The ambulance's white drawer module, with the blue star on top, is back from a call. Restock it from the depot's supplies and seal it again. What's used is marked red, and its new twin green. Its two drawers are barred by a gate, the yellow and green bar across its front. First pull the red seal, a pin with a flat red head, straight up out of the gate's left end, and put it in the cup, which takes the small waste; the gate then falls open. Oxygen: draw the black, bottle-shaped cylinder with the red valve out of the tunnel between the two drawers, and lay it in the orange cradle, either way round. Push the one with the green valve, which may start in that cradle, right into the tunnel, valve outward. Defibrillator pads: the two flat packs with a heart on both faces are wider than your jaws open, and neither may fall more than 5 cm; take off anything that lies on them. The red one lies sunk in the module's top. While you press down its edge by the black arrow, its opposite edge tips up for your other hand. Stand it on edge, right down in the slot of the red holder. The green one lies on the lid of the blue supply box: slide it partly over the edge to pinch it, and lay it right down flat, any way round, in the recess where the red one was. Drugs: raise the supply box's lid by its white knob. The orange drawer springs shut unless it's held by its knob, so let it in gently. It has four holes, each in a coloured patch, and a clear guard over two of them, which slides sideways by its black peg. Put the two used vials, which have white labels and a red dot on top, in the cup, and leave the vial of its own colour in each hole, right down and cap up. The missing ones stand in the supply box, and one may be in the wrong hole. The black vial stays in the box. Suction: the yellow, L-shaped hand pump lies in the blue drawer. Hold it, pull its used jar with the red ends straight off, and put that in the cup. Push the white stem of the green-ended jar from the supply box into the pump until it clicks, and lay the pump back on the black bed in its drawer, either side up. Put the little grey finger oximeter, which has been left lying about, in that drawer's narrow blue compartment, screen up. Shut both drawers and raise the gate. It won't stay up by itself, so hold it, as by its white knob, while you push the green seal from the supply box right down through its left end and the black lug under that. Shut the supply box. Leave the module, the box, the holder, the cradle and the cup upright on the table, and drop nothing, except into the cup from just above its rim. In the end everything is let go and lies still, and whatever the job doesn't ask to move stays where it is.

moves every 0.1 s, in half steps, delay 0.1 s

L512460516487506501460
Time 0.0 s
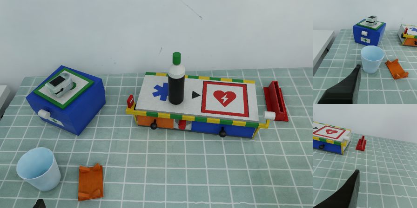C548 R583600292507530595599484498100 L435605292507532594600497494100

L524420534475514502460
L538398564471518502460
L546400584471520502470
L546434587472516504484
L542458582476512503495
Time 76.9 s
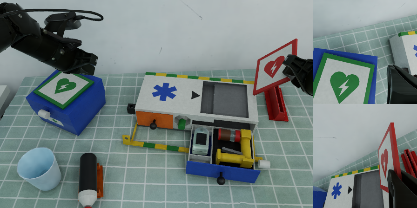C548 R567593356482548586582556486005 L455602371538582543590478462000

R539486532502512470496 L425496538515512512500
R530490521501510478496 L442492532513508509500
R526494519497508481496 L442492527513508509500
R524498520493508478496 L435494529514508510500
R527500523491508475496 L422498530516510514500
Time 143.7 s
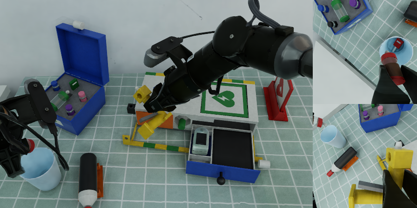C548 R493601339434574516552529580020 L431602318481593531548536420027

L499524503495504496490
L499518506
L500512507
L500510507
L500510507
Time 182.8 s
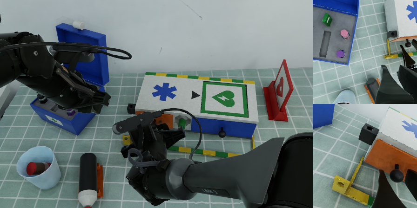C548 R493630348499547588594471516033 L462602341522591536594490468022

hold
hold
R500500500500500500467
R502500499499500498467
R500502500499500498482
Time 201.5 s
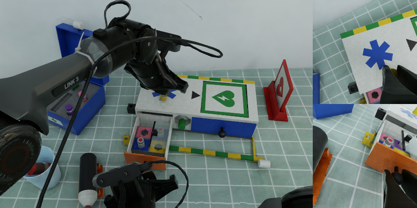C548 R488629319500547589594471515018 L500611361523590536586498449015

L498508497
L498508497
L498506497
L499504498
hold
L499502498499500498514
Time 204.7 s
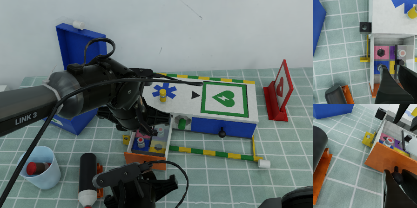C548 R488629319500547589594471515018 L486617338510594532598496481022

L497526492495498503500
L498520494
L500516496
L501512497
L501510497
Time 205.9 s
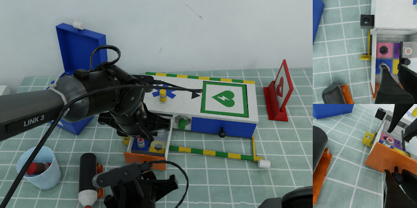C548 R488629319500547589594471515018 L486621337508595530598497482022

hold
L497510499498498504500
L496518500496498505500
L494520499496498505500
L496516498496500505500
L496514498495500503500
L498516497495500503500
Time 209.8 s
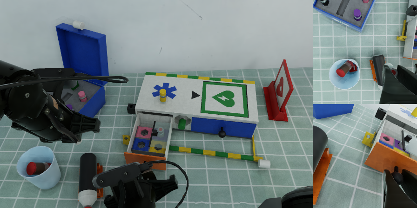C548 R488629319500547589594471515018 L453603324504594535600499493015

L424496465499494503490
L432494467500494500490
L445494473
L460504478502496499490
L470512483
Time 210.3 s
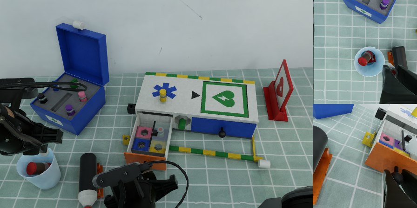C548 R488629319500547589594471515018 L439603318501594533600500496015

L478514488
L482510495
L486506500507498500490
L487504501507498500490
L487504501506498498490
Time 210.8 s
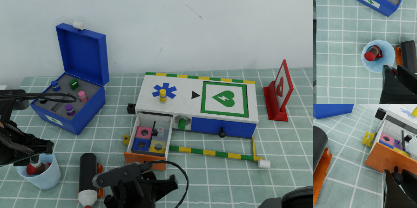C548 R488629319500547589594471515018 L435607315500595531600500498015

L484504501507498500490
L488504500507498500490
L492500503506498498490
L495496503506498498490
L498492504507498500490
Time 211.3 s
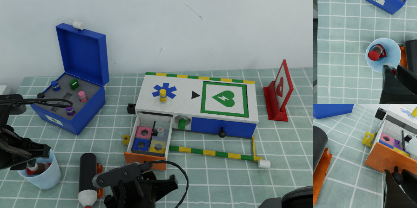C548 R488629319500547589594471515018 L433609314500595531600501498015

L498492504506498498490
L498494504506498498490
L499494506507500500490
L499494503506500498490
L499496503
hold
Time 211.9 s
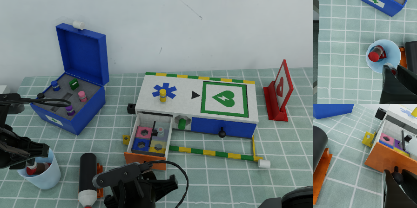C548 R488629319500547589594471515018 L433608314500594533600500499015

hold
hold
hold
L500500500500500500514
L500500500500500500506
hold
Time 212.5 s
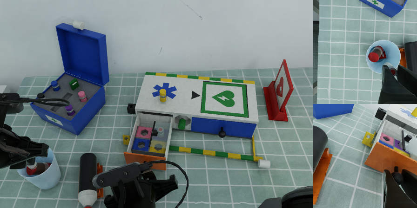C548 R488629319500547589594471515018 L433608315501594533600500498020

hold
hold
hold
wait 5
L508494528500502500500
L516490556500504500500
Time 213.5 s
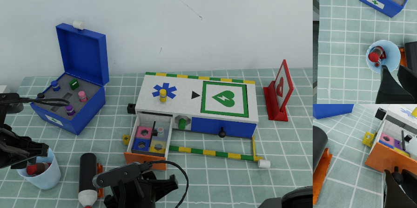C548 R488629319500547589594471515018 L433608315501594534600500498021

L519488564500506500500
L524494572500508500500
L528502577498508501500
L528504577498508501500
L528504582500508500507
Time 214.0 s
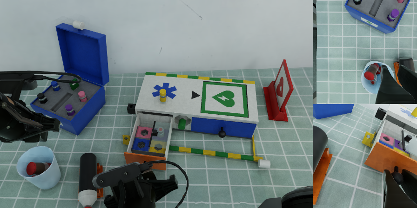C548 R488629319500547589594471515018 L436607328502594534600500495021

L527504584500510500507
L527506580498510501500
L530506581498510501500
L529506576497510499500
L528506570496508500500
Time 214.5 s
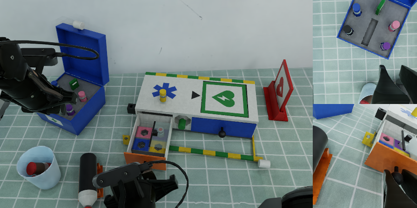C548 R488629319500547589594471515018 L440607346503593536599500490027

L522508545496506500500
L521508537496506500500
L519508533496506500500
L518506532496506500500
L517506527496506500500
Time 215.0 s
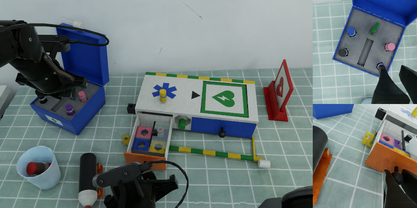C548 R488629319500547589594471515018 L443608357505593536599500487027

L516506521496506500500
L515506516496504500500
L514508515496504500500
L514508515
L514506515
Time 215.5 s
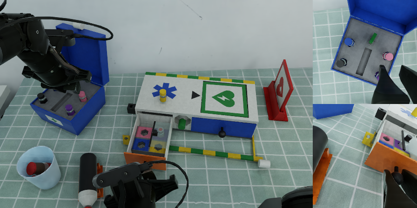C548 R488629319500547589594471515018 L445608362505593536599500485027

L514506510496504500500
L512506504
L510506501
L509506499
L509506499
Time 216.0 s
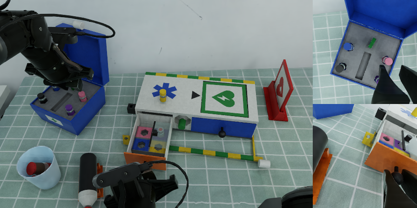C548 R488629319500547589594471515018 L445608364506593535599500484027

L508506497
L504504500
hold
hold
hold
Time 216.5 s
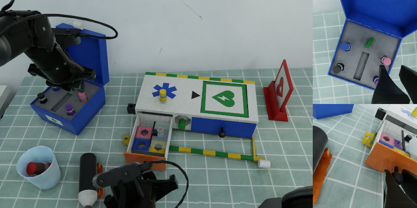C548 R488629319500547589594471515018 L446609364506594534599500483027

hold
L503516505
L504528510
L503534512
L504532514
L502526511
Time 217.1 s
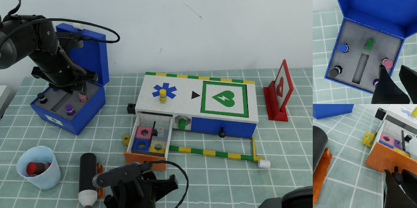C548 R488629319500547589594471515018 L447613365506594533599500483027

L502522506
L502522506
L500522504
L500522504
L500524504
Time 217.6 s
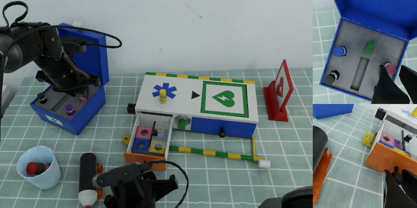C548 R488629319500547589594471515018 L447617366506594533599500483027

L500518504
L501512502
L501506502
L500504500
L500504500
L500504500
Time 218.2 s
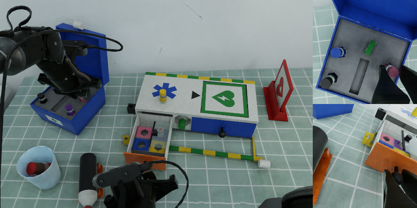C548 R488629319500547589594471515018 L447619366506594533598500483027

hold
hold
hold
hold
hold
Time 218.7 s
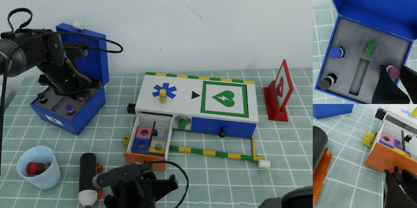C548 R488629319500547589594471515018 L447619366506594533598500483027

L500498500500500500472
L500498500500500500472
L500498500500500500485
L500498500500500500485
L500498500500500500485
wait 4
L500470500504500500490
L498440501511500498490
L517426497519500497490
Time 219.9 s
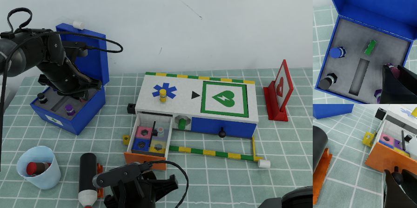C548 R488629319500547589594471515018 L447618366506594534598500483015

L534420490527500495490
L557442481523500495490
L569464475516500495490
L573476473508500495490
L572478468507500496490
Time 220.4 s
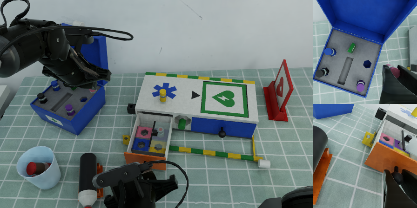C548 R488629319500547589594471515018 L459606362510589545598498482015

L571476467507500496490
L570476465507498496490
L568476462506498494490
L567476460507498493490
L564476459507500493490
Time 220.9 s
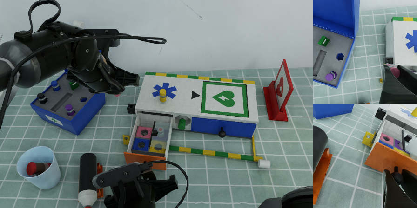C548 R488629319500547589594471515018 L474603354513587547598495482015

L561498459502500496490
L558520461499500498490
L549530465496500500490
L528548480492500505490
L510562494489500509490
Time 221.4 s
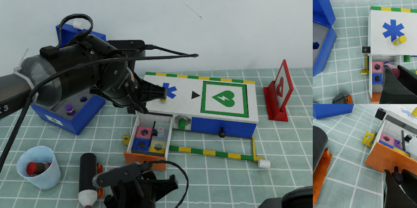C548 R488629319500547589594471515018 L487604345516587546598492481015

L500568500488500510490
L496562500489500509490
L498546501493500507490
L499538503494500506490
L499534503494500506490
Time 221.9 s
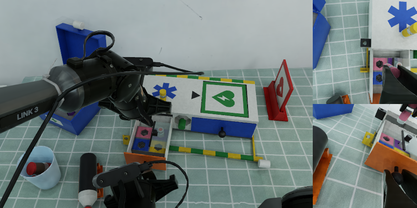C548 R488629319500547589594471515018 L487615344511591539598496482015

L499530506496500505490
L499524506496500505490
L500522507
L500520507498500504490
L500520507
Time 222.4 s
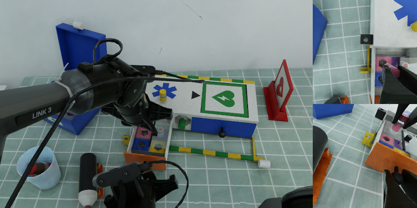C548 R488629319500547589594471515018 L487620344509593535598498482015

L500514507
L500508507
L501504509
L500504507
L500504507
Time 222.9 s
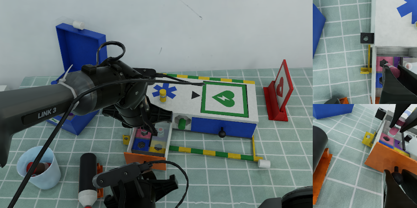C548 R488629319500547589594471515018 L487622344508593535598498482015

L500502507
L500500504
hold
hold
hold
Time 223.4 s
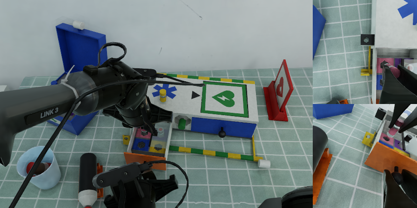C548 R488629319500547589594471515018 L487622345508593535598499482015

hold
L498506501499500503490
L495512503
L497516502496500505490
L497518499496500505490
L496516498
L495516496
L498516497497500502490
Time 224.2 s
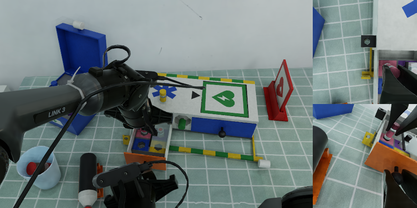C548 R488629319500547589594471515018 L487625346506594535598501482015

L498518497
L498518497
L498516497
L498516497
L498516497
L498516497
L498516497
L498516497
L498516497
L498514497
L498514497
L498514497
L498514497
L498514497
L498514497
L498514497
L498514497
L501504497
L502496496499500498490
L502496496
L502498496
L501498497
L501498497
L501498497
L501498497
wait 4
L500496496
L498494494497500499490
L498496494
L497494495
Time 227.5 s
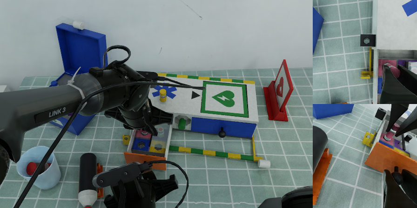C548 R488629319500547589594471515018 L487625345506594534598500482015

L496494498
L495494496
L496494498
L496494498
L496494498
L497494499
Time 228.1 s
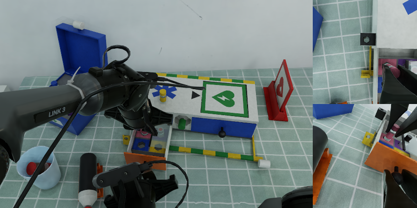C548 R488629319500547589594471515018 L487625345506594533598500482015

L499494498
L499494498
L500494500
L498496501
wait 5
L501504502
L500506504
L500510504501500502490
L502514503
L502518503499500503490
L500522504
L500522504
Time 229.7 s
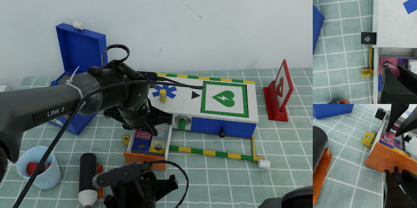C548 R488629319500547589594471515018 L487625345506594533598500482015

L500518504
L501518502
L501516502
L501516502
L501516502
L501514502
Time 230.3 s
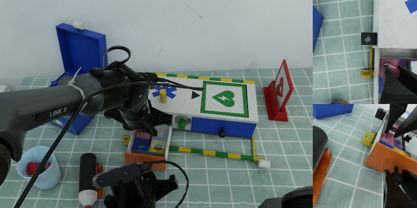C548 R488629319500547589594471515018 L487626345505594533598501482015

L501506502
hold
hold
hold
L500500500500500500514
L500500500500500500506
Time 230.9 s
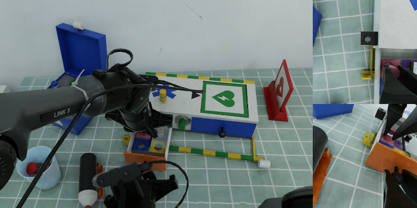C548 R488629319500547589594471515018 L487628345505595532598501482016

hold
hold
hold
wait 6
L497452492
L495406484
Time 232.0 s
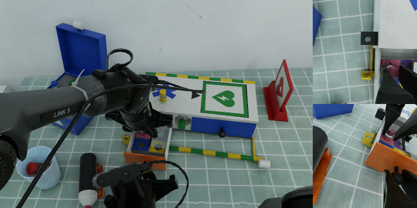C548 R488629319500547589594471515018 L487627345505595532598501482021

L474404504500498500500
L456420528502496499500
L443446545499494498500
L451466535499494498500
L449470535499494498507
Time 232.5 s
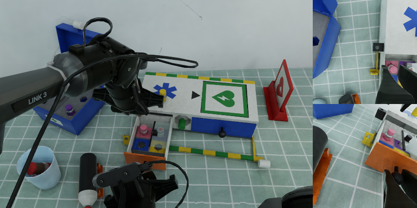C548 R488629319500547589594471515018 L481614349504594534599502484021

L443474536497494499507
L433472544499494498500
L447480531497494499500
L444486528497494499500
L437486531497494499500
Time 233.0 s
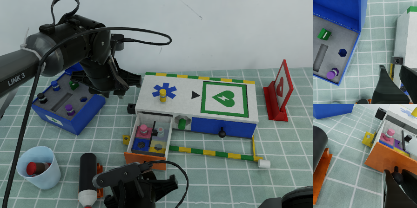C548 R488629319500547589594471515018 L470609358503594535599501489027

L426484537
L442488527499496498500
L441492526499496498500
L434496527499496498500
L424496534499496498500
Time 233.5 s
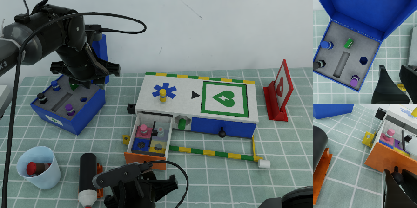C548 R488629319500547589594471515018 L457607365502593536600501492027

L439496524
L439498520501496497500
L432502519501496497500
L427504523501496497500
L438502522
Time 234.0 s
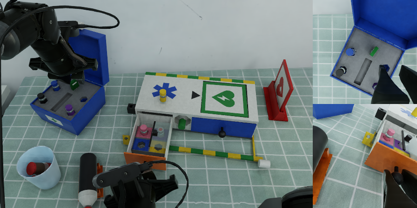C548 R488629319500547589594471515018 L442608370500594535600501496027

L449498520503496498500
L456496516
L459496514505498497500
L462496515
L468496513504498500500
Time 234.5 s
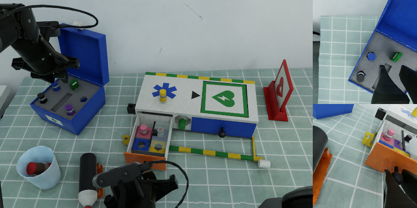C548 R488629319500547589594471515018 L433609372500593536600501498027

L476498511
L478496509
L478494509
L478494509503498498500
L478494509
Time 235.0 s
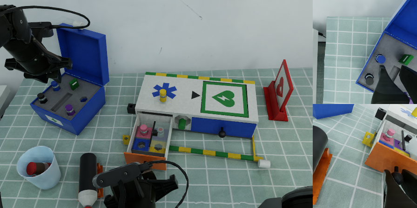C548 R488629319500547589594471515018 L429610373499593536600501499027

L484494508
L490494506
L494492506
L497492507
L497492507
L497492507
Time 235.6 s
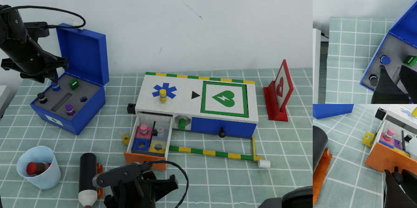C548 R488629319500547589594471515018 L427610373499593537600501500027

L496494505
L497498502
hold
hold
hold
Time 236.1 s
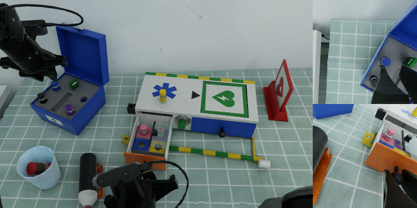C548 R488629319500547589594471515018 L426609374500593538600500500027

hold
L500516504
L501528509
L502534511
L502536506
L502530503
L503526501
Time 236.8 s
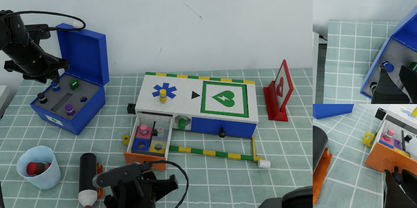C548 R488629319500547589594471515018 L426614377500592539600500500027

L502524499
L502524499
L503524498
L503524498
L502518496
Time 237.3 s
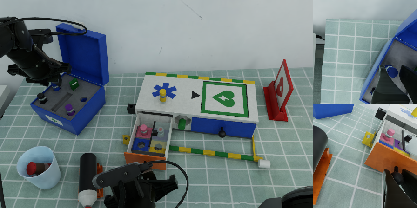C548 R488629319500547589594471515018 L426617377500592539600500500027

L502514496
L504510495
L504508495
L503508493
L503508493
L504506495
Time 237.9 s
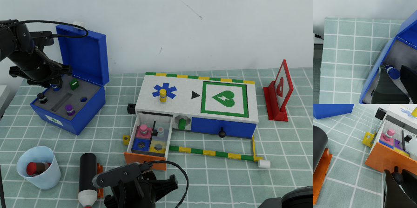C548 R488629319500547589594471515018 L426619377500592538600500500027

L503502498
hold
hold
L500500500500500500472
L500500500500500500472
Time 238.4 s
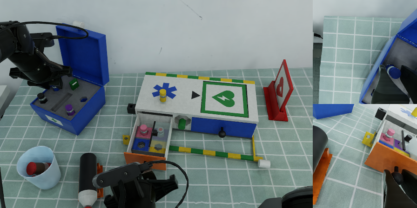C548 R488629319500547589594471515018 L426619377500593538600500500021

L500500500500500500485
L500500500500500500485
L500500500500500500485
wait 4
L500468500507500500490
L500438500512500500490
L506406498524500501490
L513382499536500501490
L537400491533502500490
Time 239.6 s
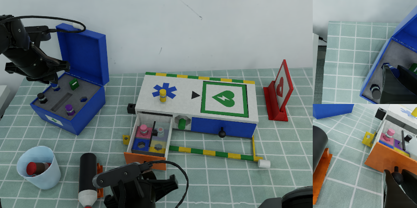C548 R488629319500547589594471515018 L426609376500589546600500500015

L562428487523504499490
L577450480513504499490
L559466484509504499490
L554466480509502499490
L559464474511504498490
